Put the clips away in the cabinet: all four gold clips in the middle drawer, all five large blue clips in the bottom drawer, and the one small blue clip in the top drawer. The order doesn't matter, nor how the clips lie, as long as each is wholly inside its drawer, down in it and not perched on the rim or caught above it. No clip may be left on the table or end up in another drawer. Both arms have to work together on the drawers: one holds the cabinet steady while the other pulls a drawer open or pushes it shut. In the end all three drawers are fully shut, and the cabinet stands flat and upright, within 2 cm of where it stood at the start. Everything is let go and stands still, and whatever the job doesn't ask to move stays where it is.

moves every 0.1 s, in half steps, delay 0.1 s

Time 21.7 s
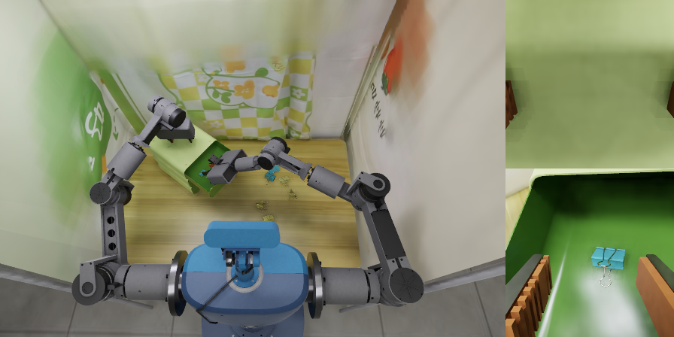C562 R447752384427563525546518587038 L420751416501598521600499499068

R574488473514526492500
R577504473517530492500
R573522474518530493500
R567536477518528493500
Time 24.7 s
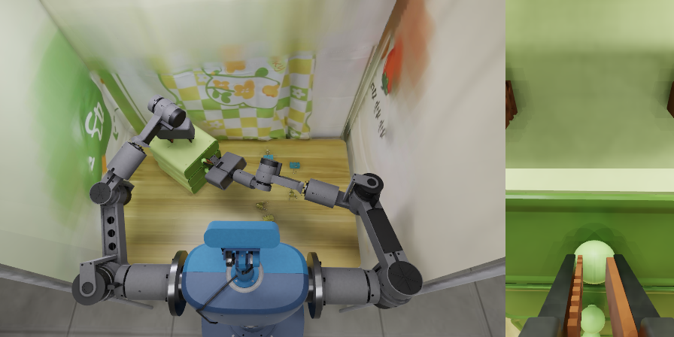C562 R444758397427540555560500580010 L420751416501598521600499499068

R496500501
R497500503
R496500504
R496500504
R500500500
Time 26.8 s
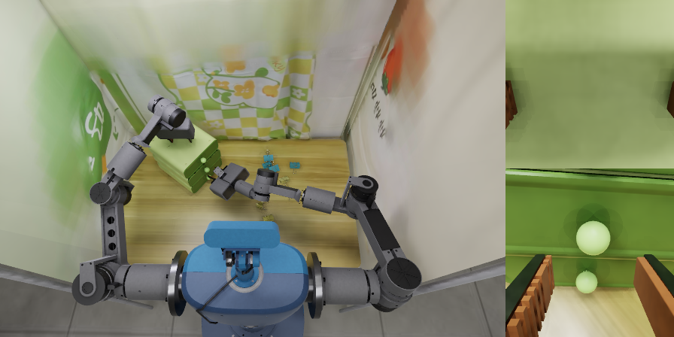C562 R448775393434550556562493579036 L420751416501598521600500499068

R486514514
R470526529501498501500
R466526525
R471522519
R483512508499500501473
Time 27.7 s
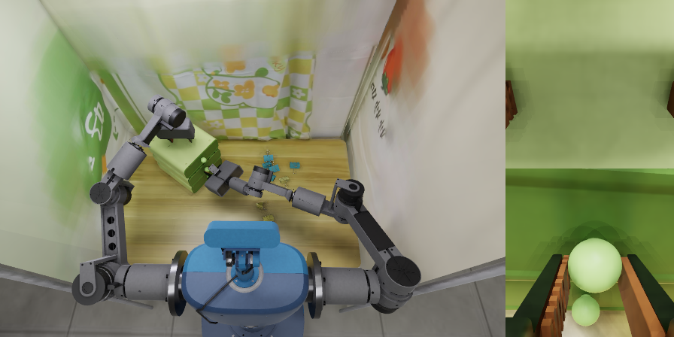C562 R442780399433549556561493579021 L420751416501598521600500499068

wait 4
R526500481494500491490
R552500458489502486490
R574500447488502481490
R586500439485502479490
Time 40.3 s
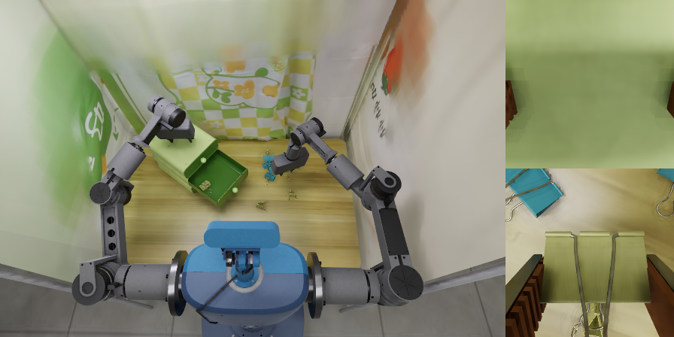C562 R524784399493599510593503536038 L420751416501598521600500499068

R428404503517482517490
R395430504525478523490
R381454504528476523490
R375468504531474523490
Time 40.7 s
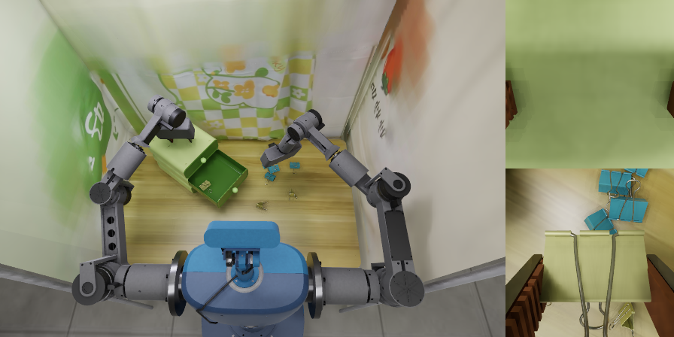C562 R507766400478595522587509549038 L420751416501598521600500499068

R371476502532474522490
R371476505532476522490
R370482504534476520490
R370488504535476519490
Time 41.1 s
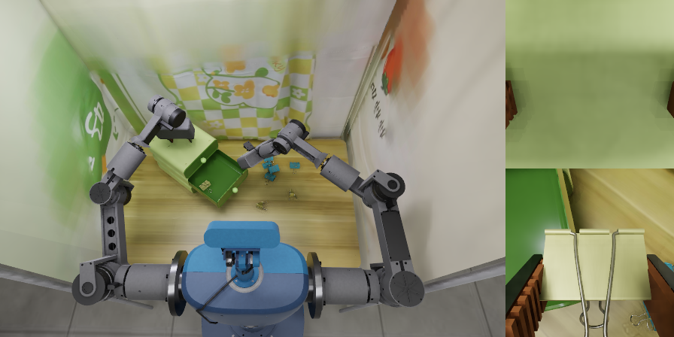C562 R484760401460584536577509564038 L420751416501598521600500499068

R391516505528482515490
R414542509521488510490
R440566510513494504490
R457580511506496503490 L501500499
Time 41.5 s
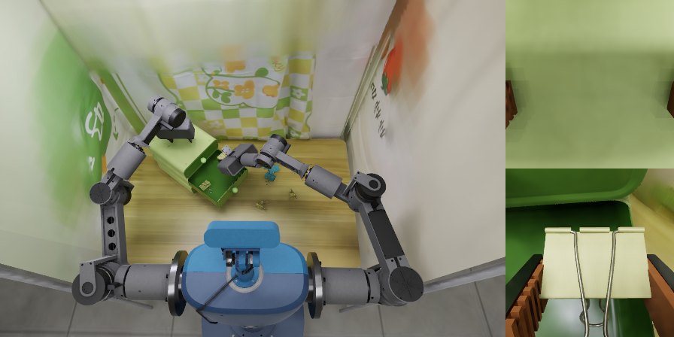C562 R459764404446569547566501575038 L420751416501598521600500499068

R473576509
R484566507
R493536504500500500514
R497510500500500500514
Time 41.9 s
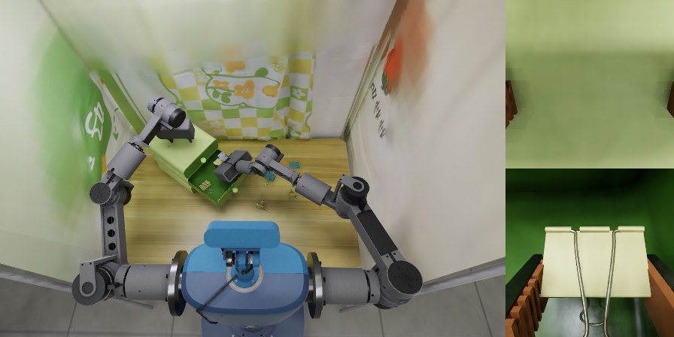C562 R454778406444568548565501576042 L420751416501598521600500499068

R499500499500500500505
hold
hold
hold
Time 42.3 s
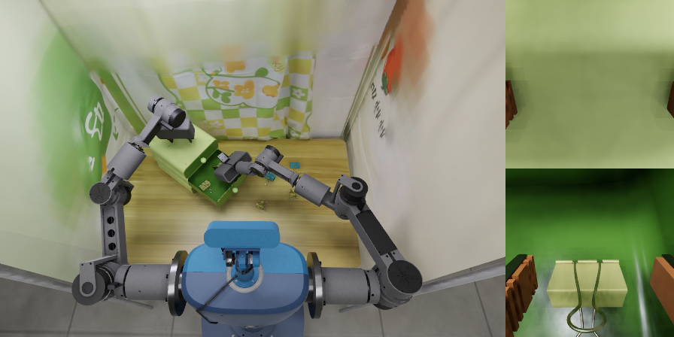C562 R454779406444568548565500576051 L420751416501598521600500499068

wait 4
R513470490500498497500
R526438481500496494500
R556426463497490483500
R577426442495482474500
R593464429491470464500 L501502501
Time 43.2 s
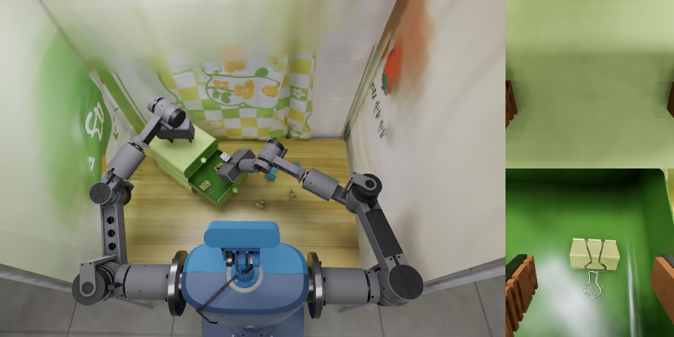C562 R461767398448574543560496580051 L420751416501598521600500499068

R603506422488464456500
R603530420484460457484
R599540421479456459484
R596548421478458463494
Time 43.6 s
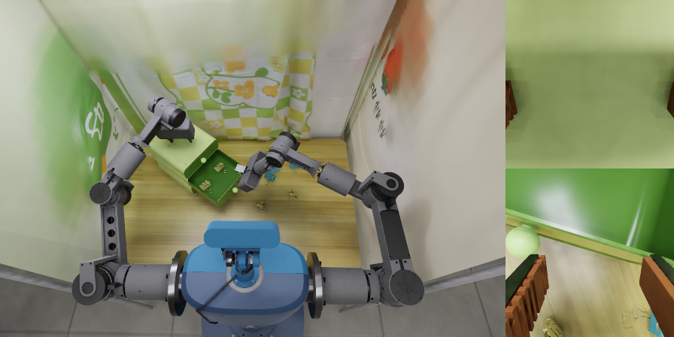C562 R483769381464591522532490594039 L420751416501598521600500499068

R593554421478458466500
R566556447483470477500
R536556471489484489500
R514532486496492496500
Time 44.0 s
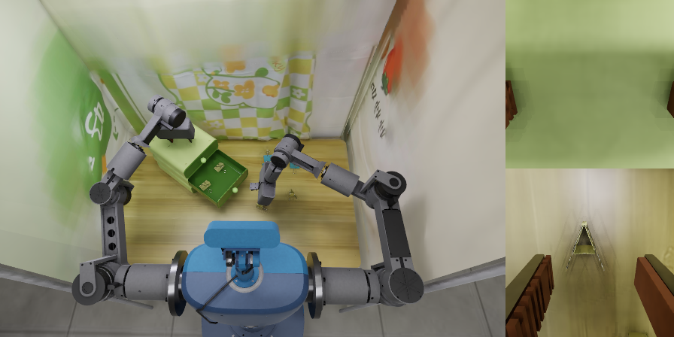C562 R498779369480598503507499600036 L420751416501598521600500499068

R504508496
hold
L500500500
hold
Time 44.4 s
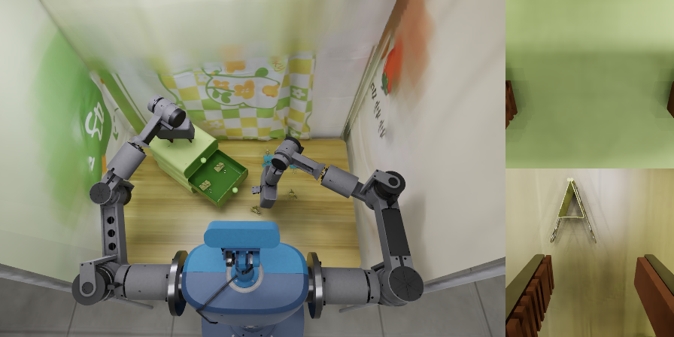C562 R500783367482598500503501600036 L420751416501598521600500499068

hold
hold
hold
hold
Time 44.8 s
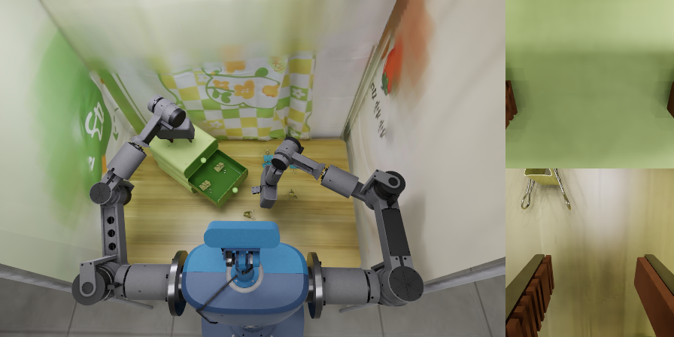C562 R500783367482598500503501600036 L420751416501598521600500499068

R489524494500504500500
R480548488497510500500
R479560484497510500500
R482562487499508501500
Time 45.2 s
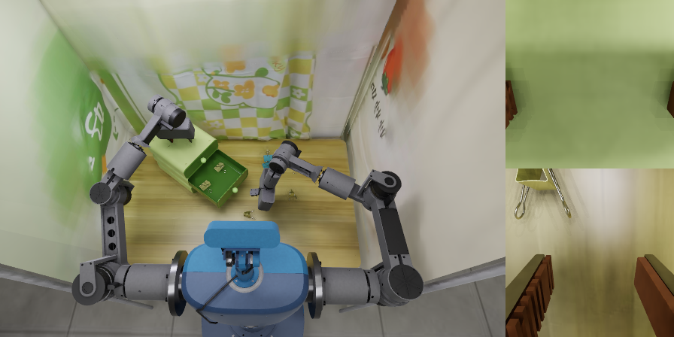C562 R498789366482598500508501600036 L420751416501598521600500499068

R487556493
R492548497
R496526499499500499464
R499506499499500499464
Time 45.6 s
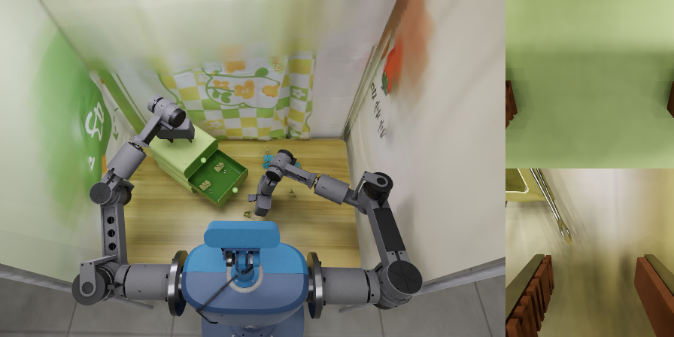C562 R495800365482598500511502599023 L420751416501598521600500499068

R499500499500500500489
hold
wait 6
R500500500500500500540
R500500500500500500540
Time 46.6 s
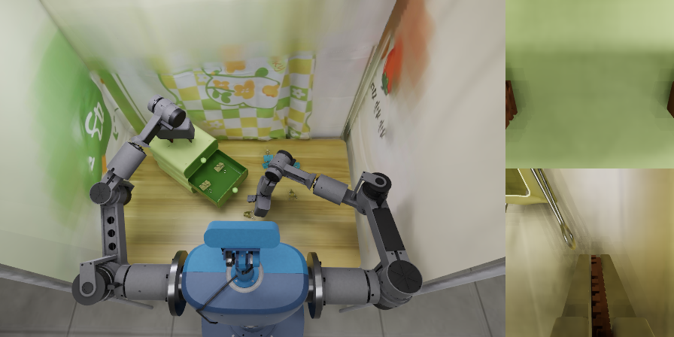C562 R495800364482598500510502599010 L420751416501598521600500499068

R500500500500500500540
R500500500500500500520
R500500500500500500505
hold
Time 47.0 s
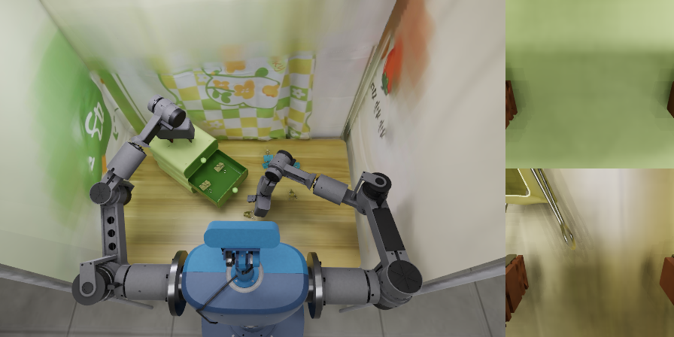C562 R495800364482598500510502599060 L420751416501598521600500499068

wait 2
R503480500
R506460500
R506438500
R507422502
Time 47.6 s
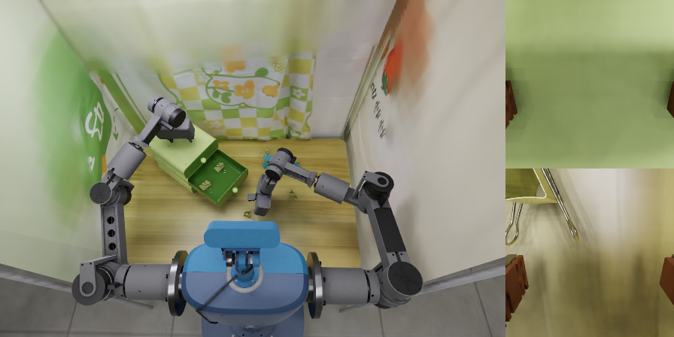C562 R495794364482598500510502600060 L420751416501598521600500499068

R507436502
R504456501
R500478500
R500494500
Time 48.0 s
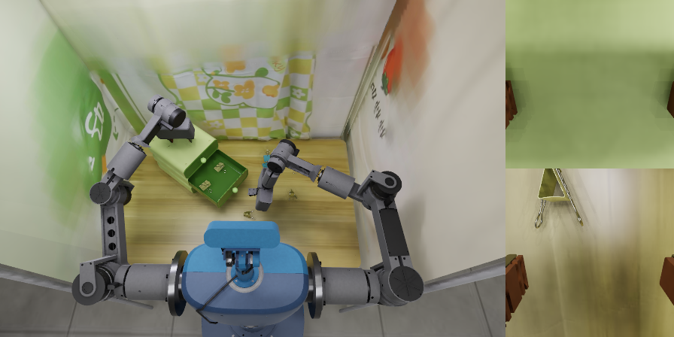C562 R496783364482598500510502600060 L420751416501598521600500499068

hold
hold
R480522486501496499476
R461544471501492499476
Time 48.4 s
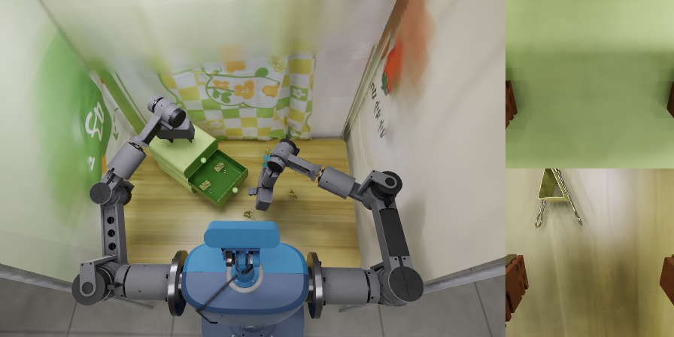C562 R496783364482598501510501600052 L420751416501598521600500499068

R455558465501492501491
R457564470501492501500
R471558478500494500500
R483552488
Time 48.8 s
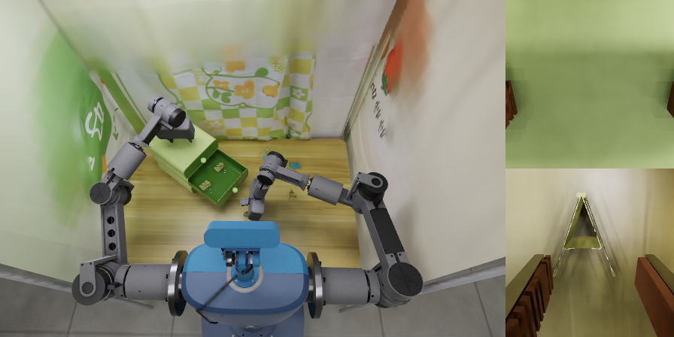C562 R489794359482598501505500600037 L420751416501598521600500499068

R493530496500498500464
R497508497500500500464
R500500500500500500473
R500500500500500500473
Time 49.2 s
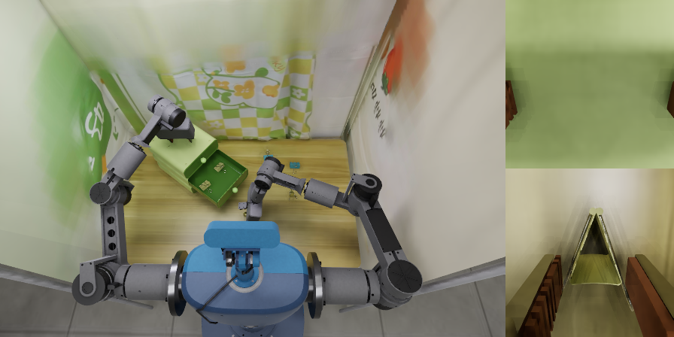C562 R487800358482598500504500600028 L420751416501598521600500499068

R500500500500500500473
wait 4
R500466500
R500432500
R499398501501502501490 L501500499
R499376501503502503490
R487370515504504510490
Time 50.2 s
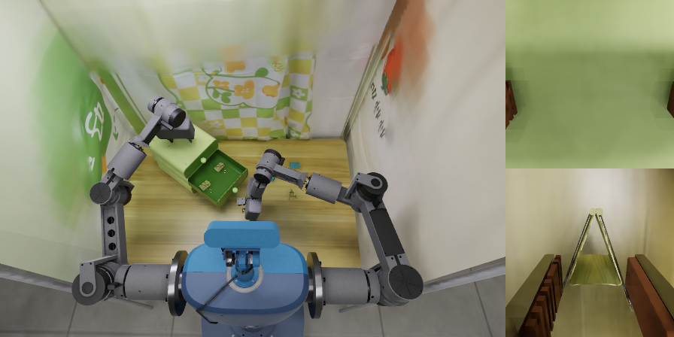C562 R486784357481598501504500600028 L420751416501598521600500499068

R475374529504508516490
R448402556507514527490
R427430577509518536490
R415460588508522540490
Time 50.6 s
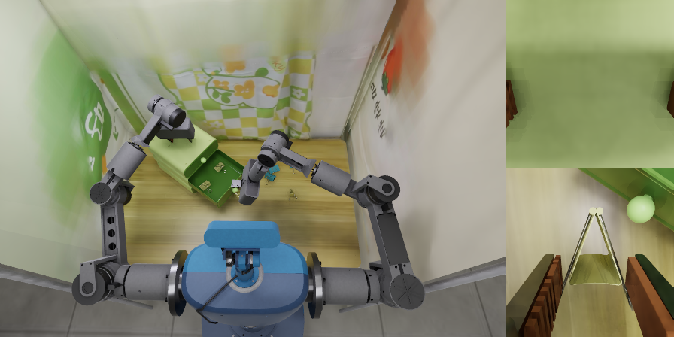C562 R478761366467594507513498599028 L420751416501598521600500499068

R409484591508522543490
R421520577504516535490
R433546560501512527490
R450570535501506516490
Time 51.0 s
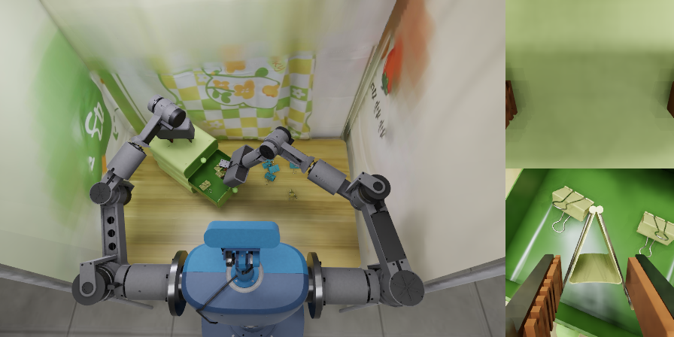C562 R461760384444581517527499596028 L420751416501598521600500499068

R464584518500502508490
R476578510 L500502500
R484568504
R492536500500500500514
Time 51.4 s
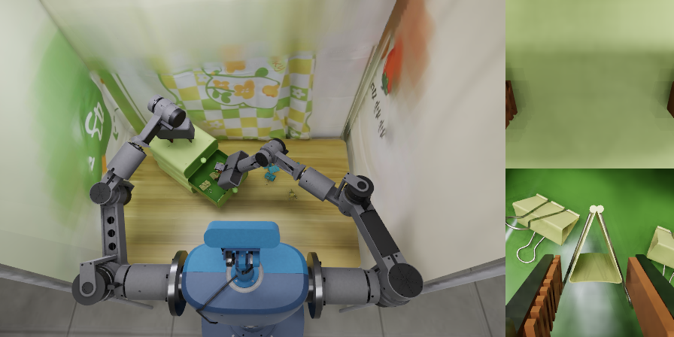C562 R454776388439577518529500596028 L420751416501598521600500499068

R497510497500500500514
R500500500500500500508
hold
hold
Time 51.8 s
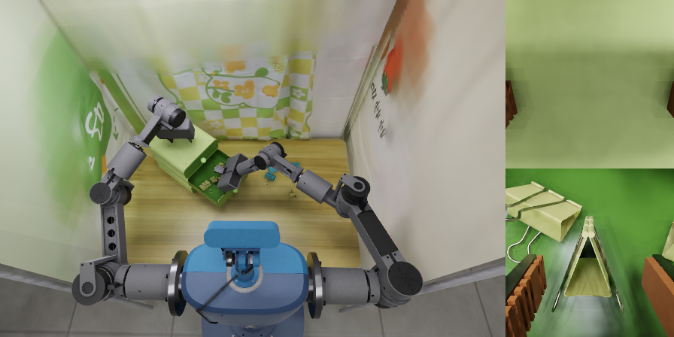C562 R453779388439577518529500596043 L420751416501598521600500499068

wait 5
R511470497
R524440493499502499500
R562430492496522490500
R592432486492538483500
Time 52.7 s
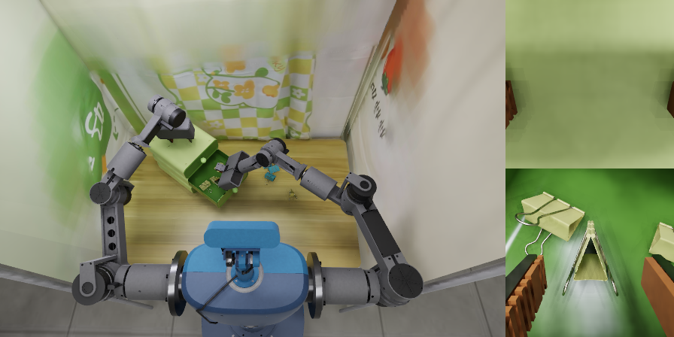C562 R457771386441579519532502595043 L420751416501598521600500499068

R609470489493550479500
R610506490495562477500
R610524490500566477500
R609530489505566479500
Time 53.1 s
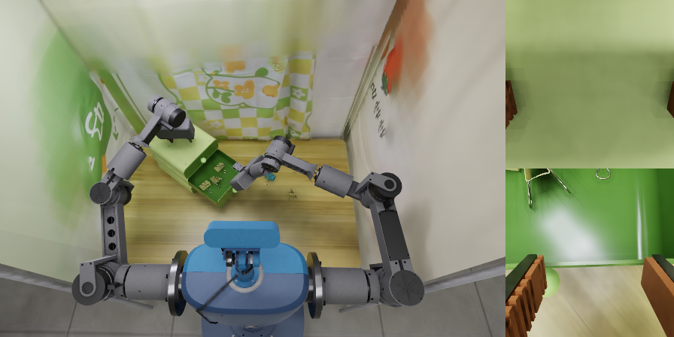C562 R476767383461587531564501577043 L420751416501598521600500499068

R608534488510566485500
R606534489513566487500
R606534489519564490500
R605534487523564492500
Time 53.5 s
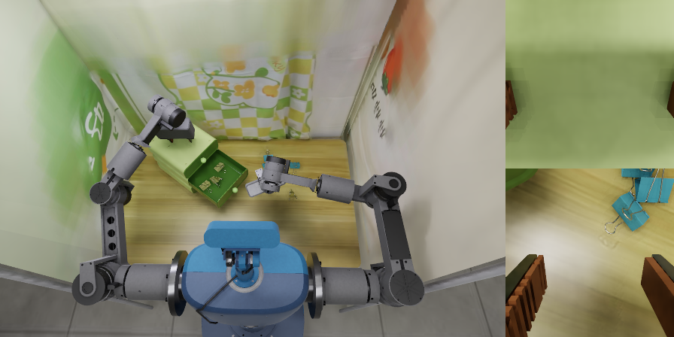C562 R502774381496586550595488529042 L420751416501598521600500499068

R603534486528562495500
R605534485533560496500
R581528486528544498500
R557522490521532499500
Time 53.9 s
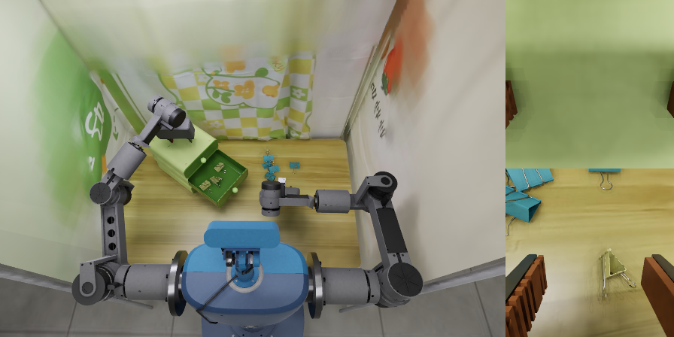C562 R524781378525574563597484481042 L420751416501598521600500499068

R528512495511516500500
R506504497
hold
hold
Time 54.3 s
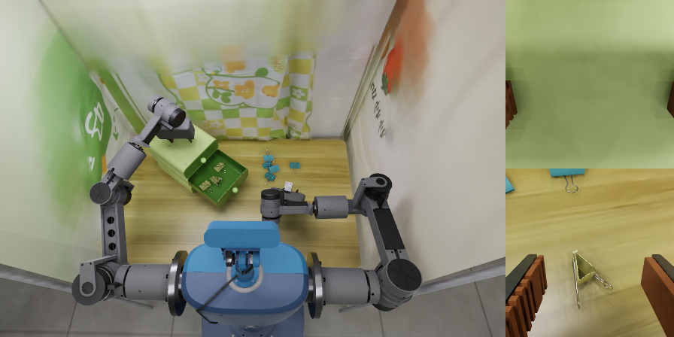C562 R529783377531569565594486470042 L420751416501598521600500499068

hold
R506524509503508509500
R510548519507518516500
R512560521507518516500
R511562520505514514500
R511552517503508509500
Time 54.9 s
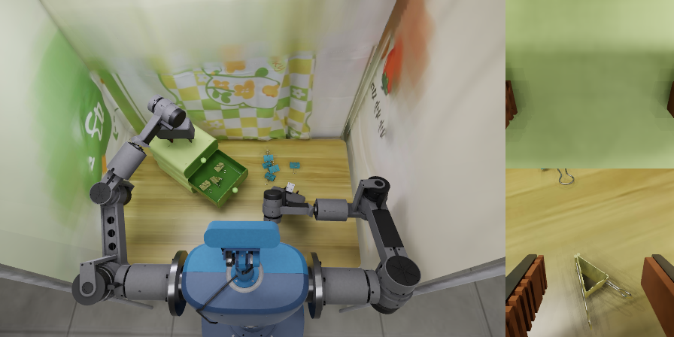C562 R531792381531569565591497460042 L420751416501598521600500499068

R508544514503504503500
R506524509501502501460
R501506501500500500460
R500500500500500500483
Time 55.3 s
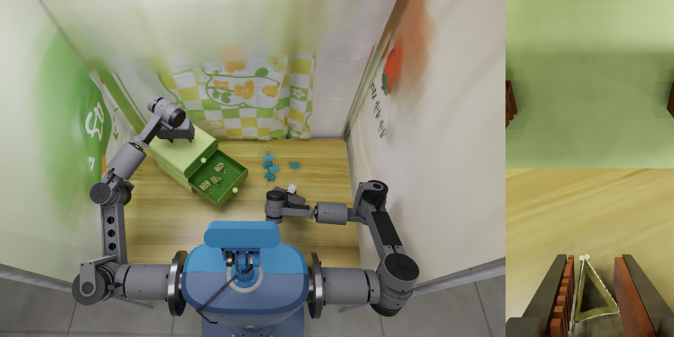C562 R533800384531569565590500457017 L420751416501598521600500499068

R500500500500500500486 L500500500
R500500500500500500486
R500500500500500500486
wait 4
R500500500500500500540
R500500500500500500540
R500500500500500500529
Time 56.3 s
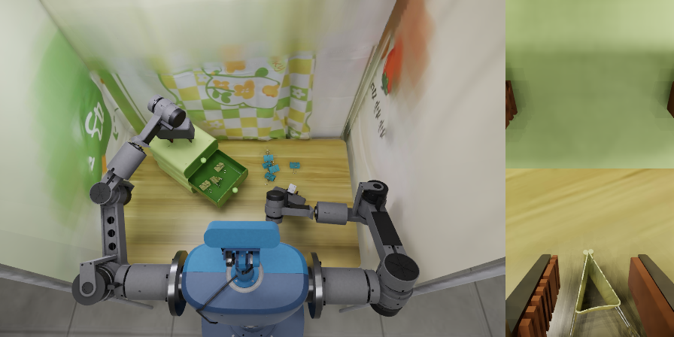C562 R533800384531569565590500457042 L420751416501598521600500499068

R500500500500500500506
hold
hold
hold
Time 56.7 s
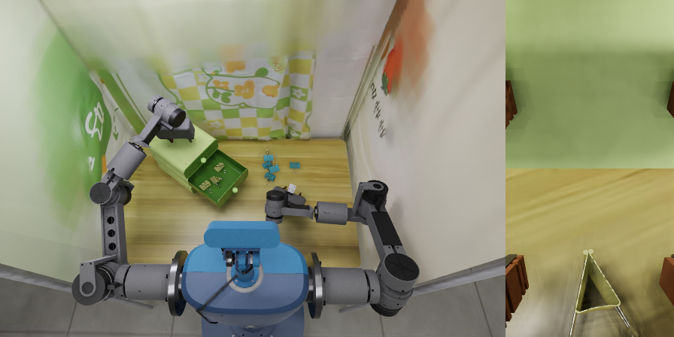C562 R533800384531569565590500457059 L420751416501598521600500499068

hold
R496482493
R493464484
R490442479
R486428474
R488440479
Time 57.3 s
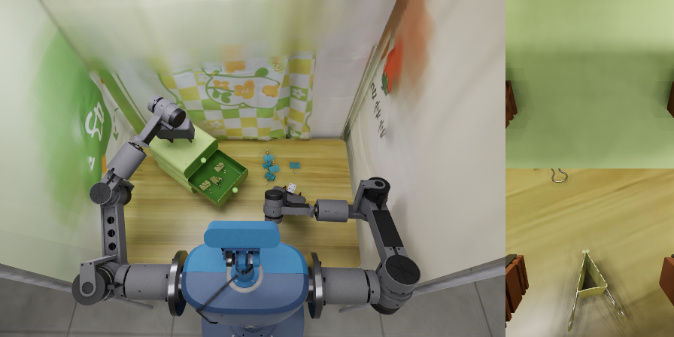C562 R531791380532569565590500456059 L420751416501598521600500499068

R492458486
R496480493
R499494499
hold
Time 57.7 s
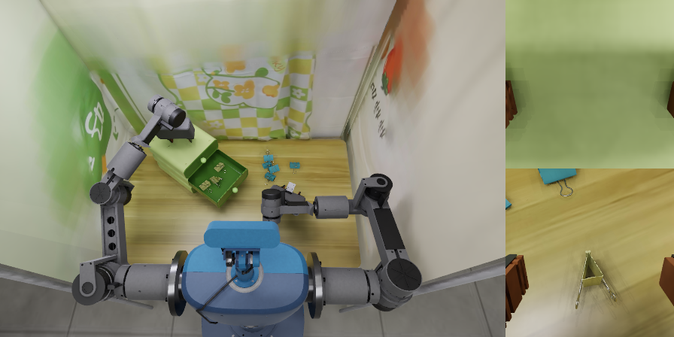C562 R530784378531569565590500457059 L420751416501598521600500499068

hold
R503522503500504497475
R506546509499508496475
R506558509496508496490
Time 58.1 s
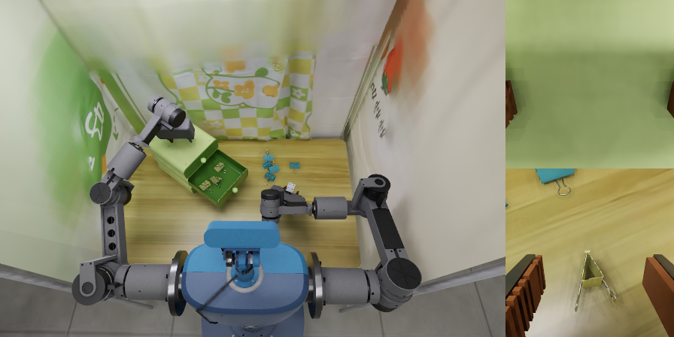C562 R530786378534569564589499455041 L420751416501598521600500499068

R507560510497506497500
R505550511
R507542513
R504522507499500499465
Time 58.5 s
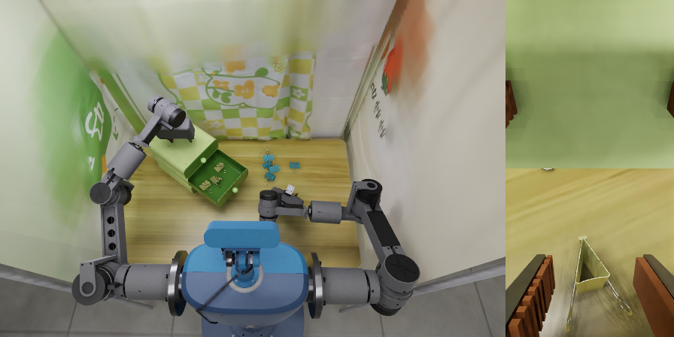C562 R531797381537569562587497452035 L420751416501598521600500499068

R501508499499500499465
R500502500500500500483
R500500500500500500483
R500500500500500500483
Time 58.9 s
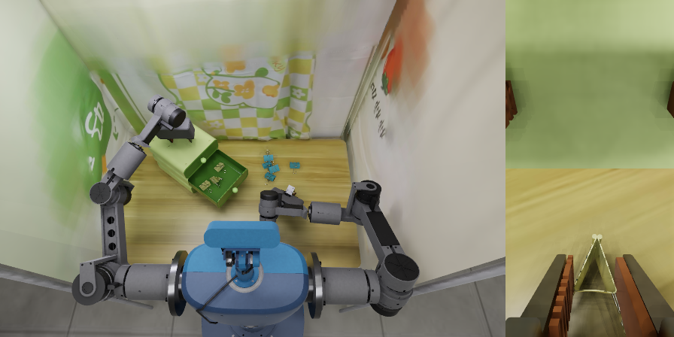C562 R532799381537569562587496451018 L420751416501598521600500499068

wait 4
R500466500500498500490
R500432500499496501490
R494398503496490501490
R487376504494486500490
R453382512491472503490
